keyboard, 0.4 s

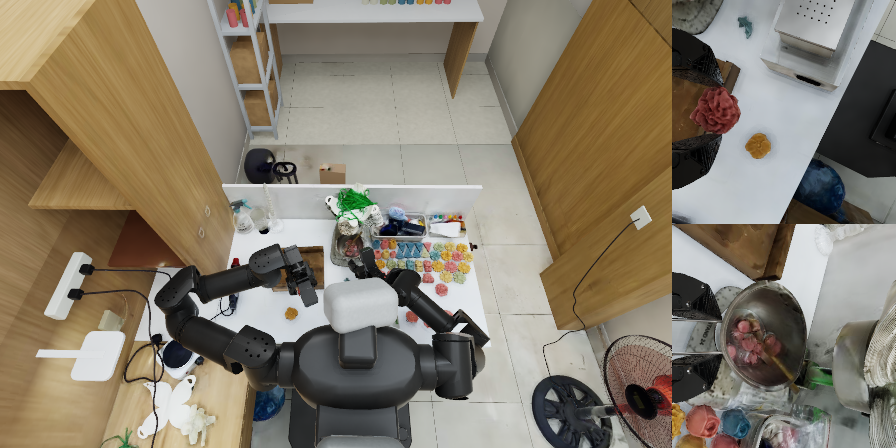R 59 1298 635, -30 63 72, 92 0 38, 29. L -141 1174 453, 0 100 0, -92 0 -40, 47. Camera 1395, -2 85 53, 100 2 0

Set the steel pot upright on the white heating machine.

R> d31 r31 s58 q27 x25 L> s1 x17
